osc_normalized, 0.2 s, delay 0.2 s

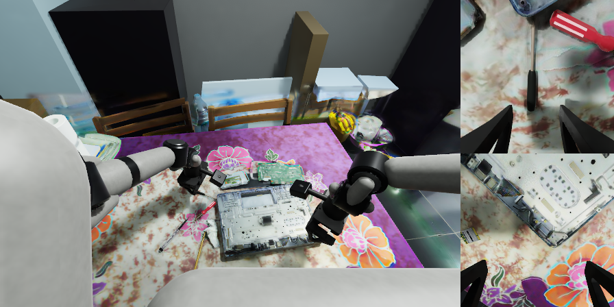R 349 -177 129, 7 8 -99, 81 -59 0, 89. L 532 181 39, -1 0 -100, -94 33 1, 42. Base. Camera 66 58 695, 69 0 -72, 0 -100 0

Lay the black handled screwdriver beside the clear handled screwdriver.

[0.000, 0.000, 0.000, 0.000, 0.000, 0.000, -0.98, -0.004, -0.004, -0.009, -0.004, 0.003, -0.001, 0.06, 0.000, 0.000, 0.000]
